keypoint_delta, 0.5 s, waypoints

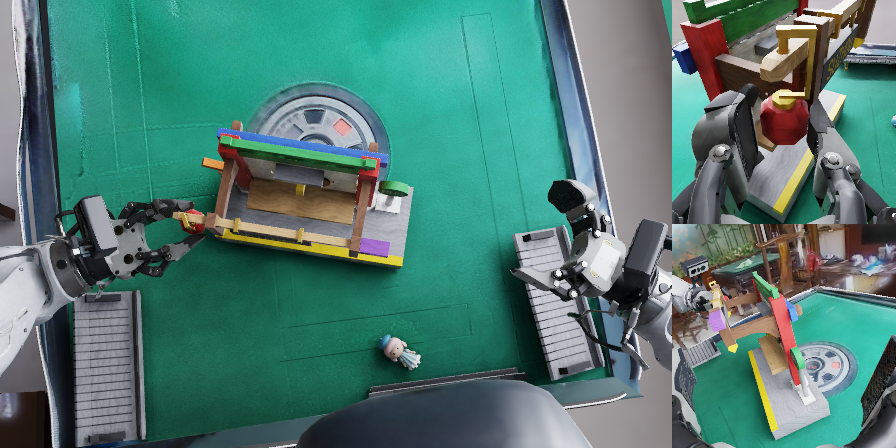R 232 857 153, -84 -17 52, 48 21 85, 120. L -184 932 165, 93 -2 36, 36 2 -93, 31. Camera 1147, 0 98 17, 100 0 0

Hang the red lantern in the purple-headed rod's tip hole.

R500500500498499496502501504 L500506501488499528511500470
